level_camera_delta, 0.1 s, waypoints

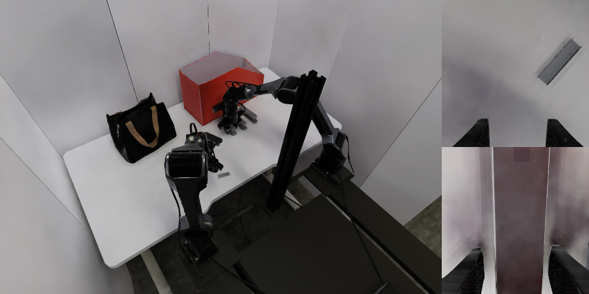R 46 978 905, 0 100 5, 78 -3 62, 43. L -48 905 634, 13 97 20, 85 -1 -53, 36. Camera 992, 0 78 63, 100 0 0

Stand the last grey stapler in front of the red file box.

R493497504502500504502 L500501500499500500501
